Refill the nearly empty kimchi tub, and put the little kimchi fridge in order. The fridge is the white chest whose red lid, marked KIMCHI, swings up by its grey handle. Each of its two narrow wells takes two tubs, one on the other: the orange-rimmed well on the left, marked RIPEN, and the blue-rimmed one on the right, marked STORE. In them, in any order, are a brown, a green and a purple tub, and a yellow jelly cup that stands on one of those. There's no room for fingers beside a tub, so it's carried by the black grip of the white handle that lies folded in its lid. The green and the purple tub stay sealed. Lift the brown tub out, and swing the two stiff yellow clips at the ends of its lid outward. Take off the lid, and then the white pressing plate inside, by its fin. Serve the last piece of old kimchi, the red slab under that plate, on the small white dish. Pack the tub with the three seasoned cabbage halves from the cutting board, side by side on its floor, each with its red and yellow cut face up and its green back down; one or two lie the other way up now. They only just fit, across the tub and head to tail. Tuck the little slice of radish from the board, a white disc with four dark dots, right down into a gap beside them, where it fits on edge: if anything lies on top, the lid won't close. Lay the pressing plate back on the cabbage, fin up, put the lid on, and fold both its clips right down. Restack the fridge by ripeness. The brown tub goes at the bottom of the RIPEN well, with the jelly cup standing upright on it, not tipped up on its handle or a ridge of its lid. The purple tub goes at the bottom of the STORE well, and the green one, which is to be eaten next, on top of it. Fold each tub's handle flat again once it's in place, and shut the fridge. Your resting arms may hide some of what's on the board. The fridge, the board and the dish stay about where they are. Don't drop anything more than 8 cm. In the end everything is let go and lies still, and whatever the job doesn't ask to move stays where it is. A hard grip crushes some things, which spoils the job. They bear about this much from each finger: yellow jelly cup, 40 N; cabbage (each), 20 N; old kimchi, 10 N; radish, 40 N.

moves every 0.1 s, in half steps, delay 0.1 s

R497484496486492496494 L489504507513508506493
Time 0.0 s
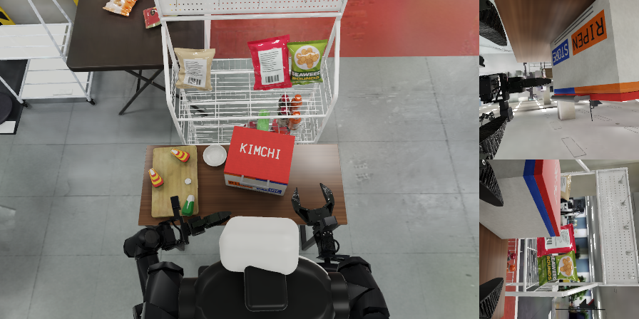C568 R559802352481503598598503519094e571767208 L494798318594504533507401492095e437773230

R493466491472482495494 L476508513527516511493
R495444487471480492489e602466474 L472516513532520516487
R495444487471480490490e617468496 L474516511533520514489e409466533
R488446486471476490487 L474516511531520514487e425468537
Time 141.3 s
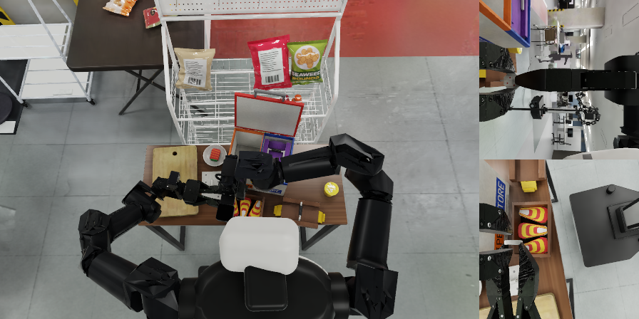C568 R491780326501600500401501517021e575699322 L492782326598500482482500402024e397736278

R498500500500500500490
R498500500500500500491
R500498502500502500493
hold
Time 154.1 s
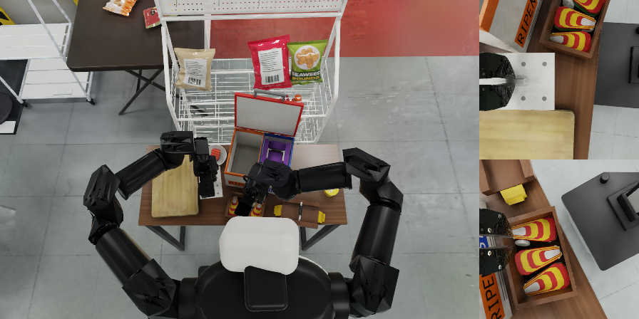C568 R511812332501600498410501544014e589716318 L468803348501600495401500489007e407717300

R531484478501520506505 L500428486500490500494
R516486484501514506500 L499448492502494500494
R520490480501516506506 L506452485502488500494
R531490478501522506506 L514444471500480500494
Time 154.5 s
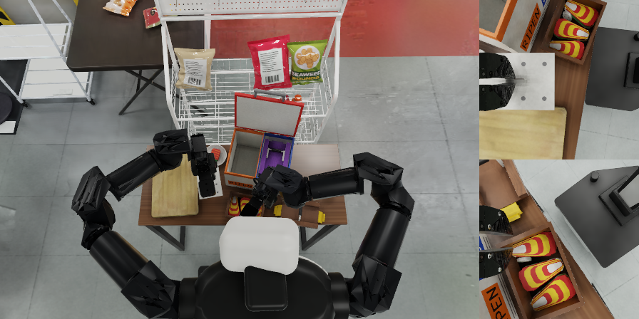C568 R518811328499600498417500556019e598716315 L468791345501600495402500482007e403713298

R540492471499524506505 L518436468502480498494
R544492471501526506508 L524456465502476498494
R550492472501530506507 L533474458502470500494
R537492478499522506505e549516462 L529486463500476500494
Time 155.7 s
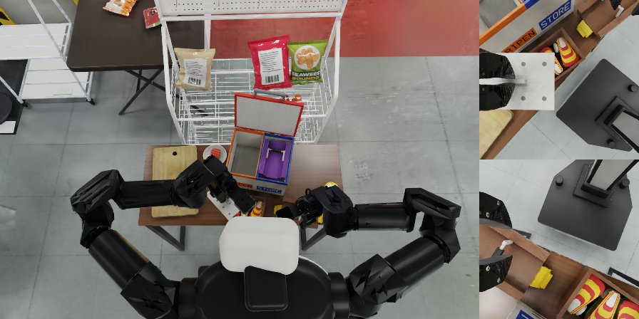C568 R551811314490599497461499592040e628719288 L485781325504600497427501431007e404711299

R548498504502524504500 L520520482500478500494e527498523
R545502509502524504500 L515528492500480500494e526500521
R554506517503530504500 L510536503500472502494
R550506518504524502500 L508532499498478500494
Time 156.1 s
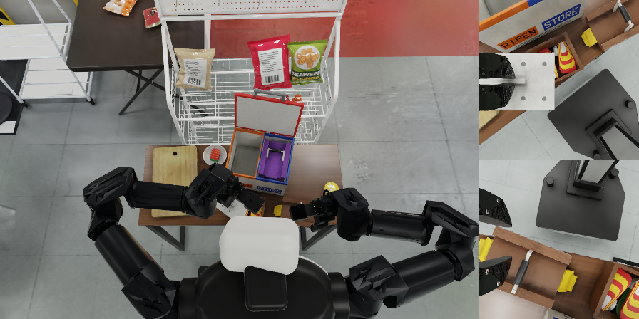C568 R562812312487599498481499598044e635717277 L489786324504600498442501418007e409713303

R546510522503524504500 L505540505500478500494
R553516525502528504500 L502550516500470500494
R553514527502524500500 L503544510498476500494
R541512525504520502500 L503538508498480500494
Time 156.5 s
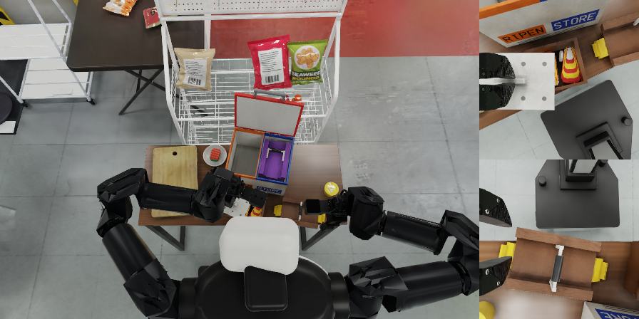C568 R573816314484599499499501600044e638713269 L490794326504600499459501409007e414719305

R535510524504518502500 L503536512500480500494
R537508525502518500500 L501532510500482500494
R526504521504514502500 L501526508500486500494
R522502521504510500500 L503520506500488500494
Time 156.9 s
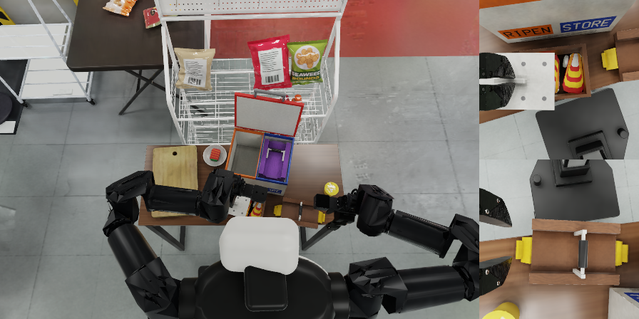C568 R580820316483598501513502599044e639712265 L490801328504600499471500404007e417725305

R510498515 L503516504500490500494
R502496516 L503514506500492498494
R498494514 L501514506500492498494
R496494514 L499514506500492500494
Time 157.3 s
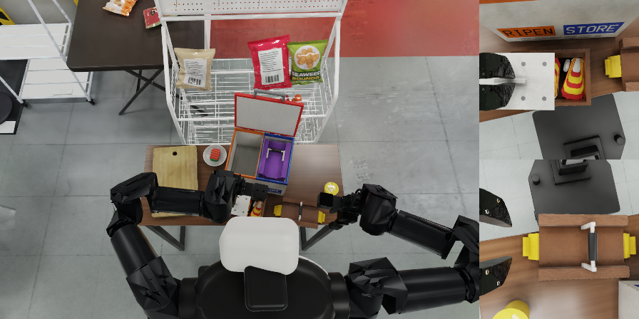C568 R582820316483599501516502599044e640711264 L490805329504600500478501402007e419728305

R496494514 L502514504500492500494
R496494514 L502510504500494500494
R497494512 L502504502
R497496508
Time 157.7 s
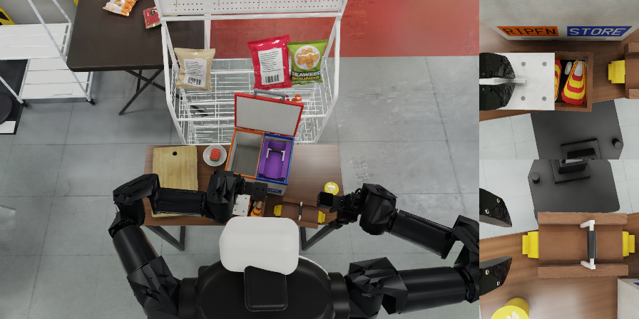C568 R582820317483598502516501599044e640711265 L490807330504600500482500402007e420730304

R500498504
hold
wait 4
L521506494495500505494
L541512491489502511494
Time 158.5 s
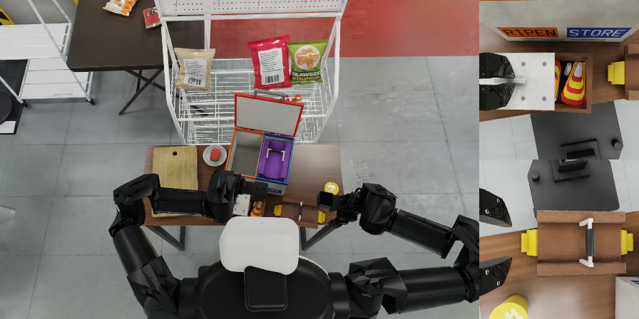C568 R582820318483598503516500599044e640711265 L491807330503600499483500401007e422730305

L554512488486506512494
L551512492488504513494
L531506494495502507494
L514508498498502504494
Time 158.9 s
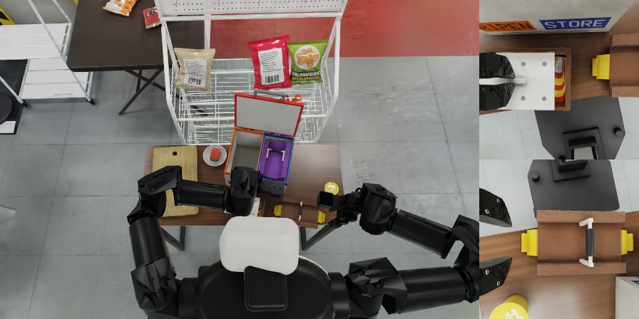C568 R582820318483598503516500599044e640711265 L500810328495599491481490402007e436729311

L506512499
L506516497
L502522496
L504516500
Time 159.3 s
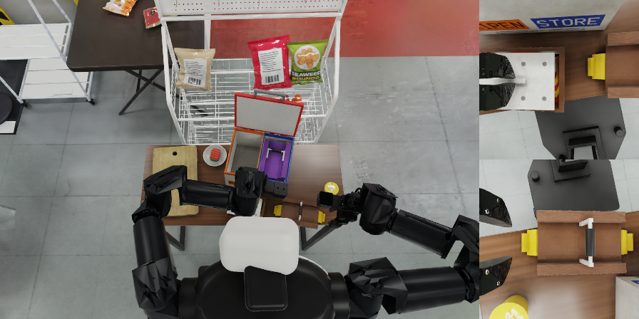C568 R582820318483598503516500599044e640711265 L502812328494599490481489402007e439730311

L508506503
L506506503505500493494
L502510500512500487494
L497514496514500486494
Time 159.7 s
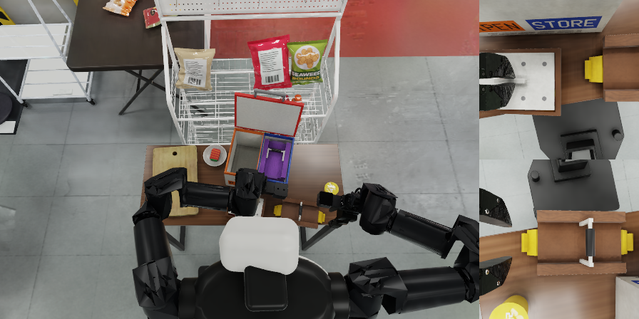C568 R582820318483598503516500599044e640711265 L503814328497600493481493402007e438733310

L497514496512502485494
L497516496505500493494
L497516496
L500512498
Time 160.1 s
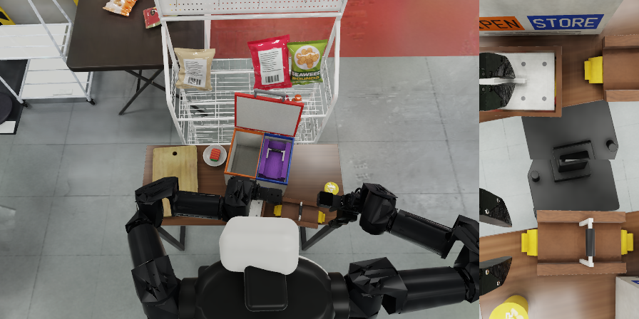C568 R582820318483598503516500599044e640711265 L503817328505600499481500402007e432738305

L500510500
L500510500e497516488
L500506500500502500520e497514490
L498506496500500500520
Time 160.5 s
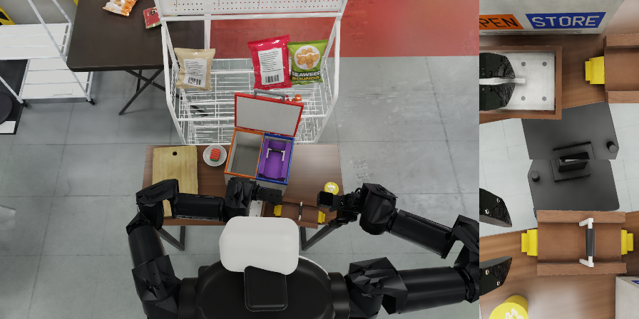C568 R582820318483598503516500599044e640711265 L503819328505600500480501402008e432740304

L498502500500500500516
L498502500500500500507
hold
hold
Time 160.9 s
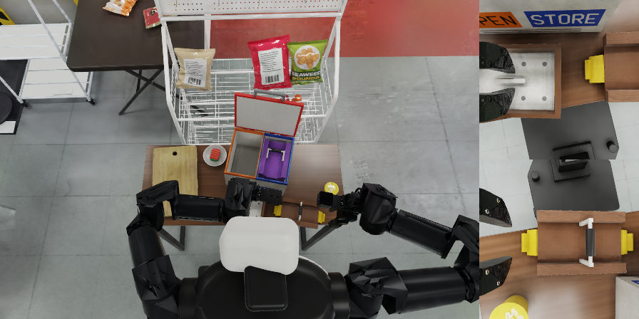C568 R582820318483598503516500599044e640711265 L503819328505600500480501402024e432741304

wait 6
L504470498
L508440499
L509442505
L534476504501500494511
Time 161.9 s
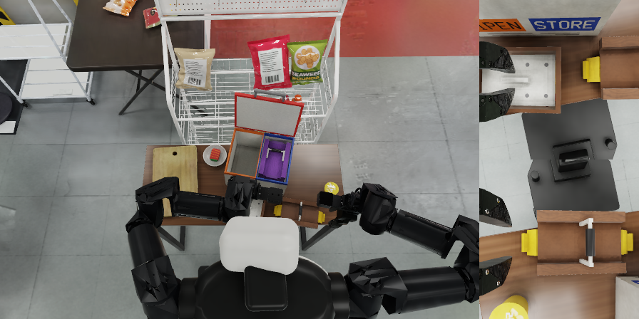C568 R582820318483598503516500599044e640711265 L503813328505600499481500402024e433738306

L561502499499498492511
L575510495497498492509
L547506496497498494500
L539510497499498494511
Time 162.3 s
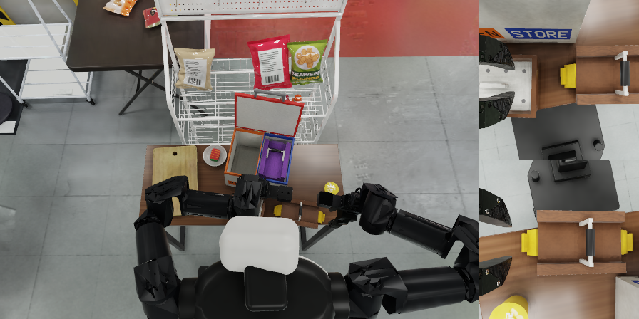C568 R582820318483598503516500599044e640711265 L514812328510600499481501402035e439740306

L542516499499498494510
L547516496497498494508
L536512498
L531508498498498496500
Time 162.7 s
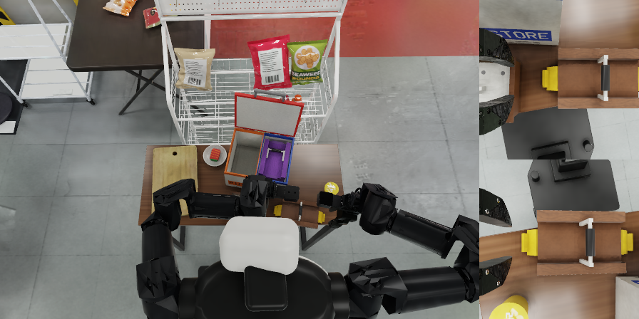C568 R582820318483598503516500599044e640711265 L522815327513599498483500401044e444744305

L526506499e518520488
L516504500
L508510497500500498500
L504512498
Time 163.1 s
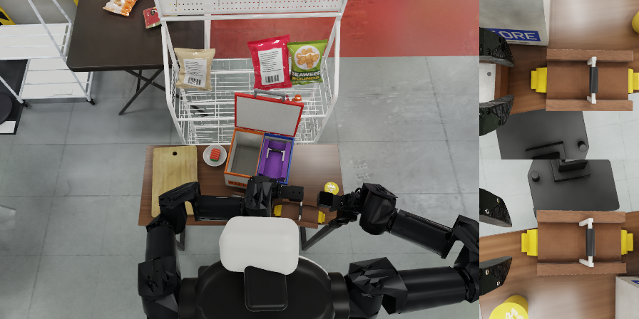C568 R582820318483598503516500599044e640711265 L526816327515599498484500401045e448747303

L502516498498498498500
L502514500
L502514500
L500508500
